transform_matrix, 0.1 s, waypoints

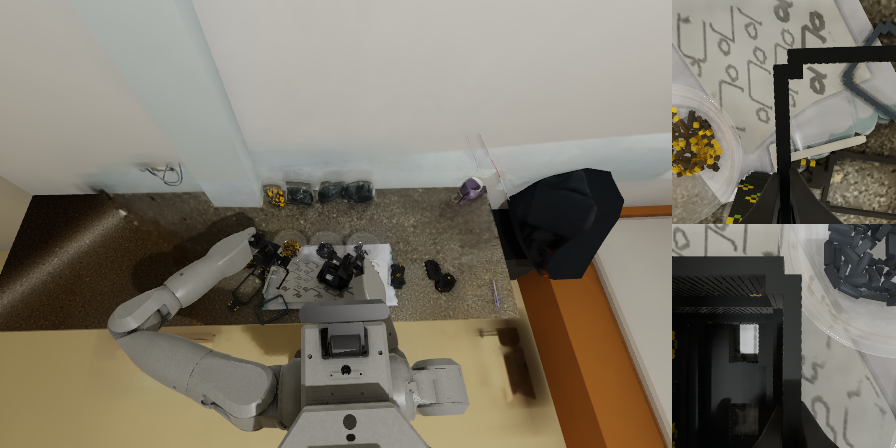R 464 -18 93, 21 37 -91, 87 -50 0, 7. L 469 251 189, -13 -22 -97, -87 50 0, 5. Camera 31 24 1465, 43 -2 -90, -4 -100 0
right matrix: 0.450 0.867 0.213 0.464 0.786 -0.498 0.365 -0.018 0.423 0.003 -0.906 0.093; gripper: 0.007
left matrix: -0.484 -0.865 -0.129 0.469 -0.836 0.501 -0.222 0.251 0.257 0.000 -0.966 0.189; gripper: 0.005

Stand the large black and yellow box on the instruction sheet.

right matrix: 0.452 0.867 0.209 0.462 0.787 -0.498 0.364 -0.017 0.419 0.000 -0.908 0.091; gripper: 0.031
left matrix: -0.475 -0.871 -0.130 0.469 -0.841 0.492 -0.226 0.252 0.260 0.002 -0.966 0.190; gripper: 0.000
